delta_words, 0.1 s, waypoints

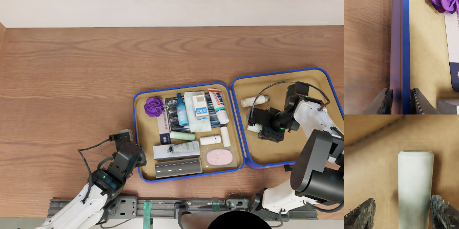R 313 866 250, -21 98 2, 31 5 95, 51. L -142 870 189, 16 75 64, 94 -31 12, 15. Camera 914, -2 94 34, 100 2 0

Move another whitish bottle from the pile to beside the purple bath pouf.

R right 3 down 10 away 3 tipaway 0 L down 1 near 1 tipaway 0 close 7
